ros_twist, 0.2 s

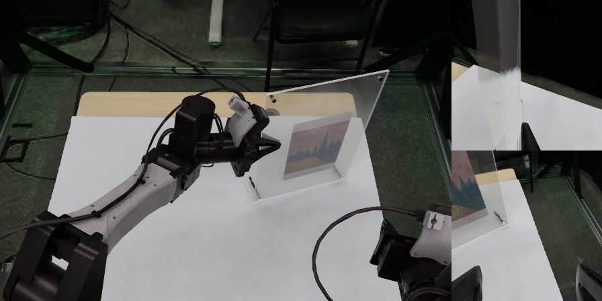R 191 -308 247, 82 -21 -54, -25 -97 -1, 69. L 382 -104 209, 24 -93 -28, -94 -30 18, 5. Camera -4 -15 849, 50 1 -86, 0 -100 -1

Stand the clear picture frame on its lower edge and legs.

right_twist: {linear: {x: 0.000, y: 0.000, z: 0.000}, angular: {x: 0.00, y: 0.00, z: 0.00}}
right_gripper: {position: 0.069}
left_twist: {linear: {x: 0.006, y: 0.011, z: -0.009}, angular: {x: 0.00, y: 0.01, z: -0.22}}
left_gripper: {position: 0.000}
